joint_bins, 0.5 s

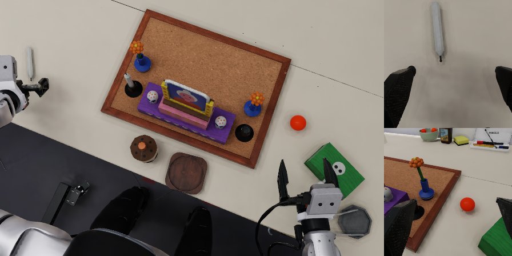R joints 12 -64 -11 -22 62 10 13, 309 -222 149, 89 40 -21, 41 -91 -1, 81. L joints -3 85 -12 16 -100 30 11, 273 425 53, 60 26 -75, 43 -90 3, 80. Camera 147 -46 849, 21 8 -97, 37 -93 0

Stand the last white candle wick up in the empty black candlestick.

128 128 128 128 128 128 128 255 117 111 144 142 142 151 141 254
